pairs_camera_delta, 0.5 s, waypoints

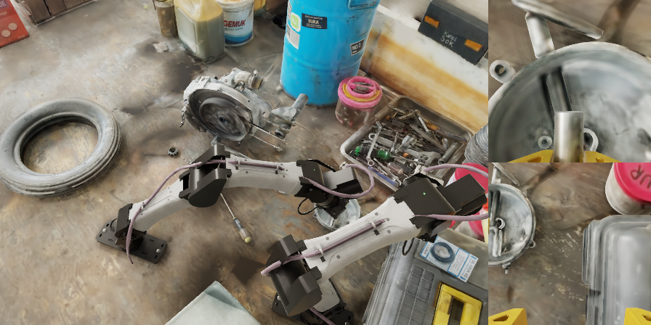R 354 120 806, 21 13 97, 90 37 -25, 46. L 264 113 1055, 44 22 87, 64 60 -47, 13. Camera 983, 0 -59 -80

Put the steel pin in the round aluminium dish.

R: position x=+0 y=+0 z=+0 grip=+1 | L: position x=-10 y=+14 z=+18 rotation rx=-0.5 ry=-2.5 rz=+1.2 grip=+11
